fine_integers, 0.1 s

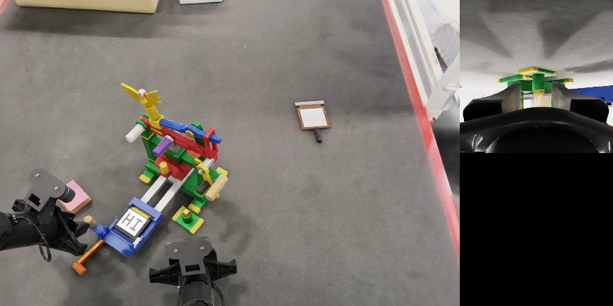R 297 56 42, 82 15 -56, -17 98 2, 38. L 317 280 108, 45 -28 -85, 54 84 1, 32. Camera 22 -23 795, 56 0 -83, 1 -100 0
29745,5630,4199,-1795,21582,1194,3786,31686,27992,10791,7279,24921,-1990,3214

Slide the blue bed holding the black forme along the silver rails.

29931,6077,6271,-1984,21192,1487,3802,31668,27974,10770,7291,24918,-1988,3242
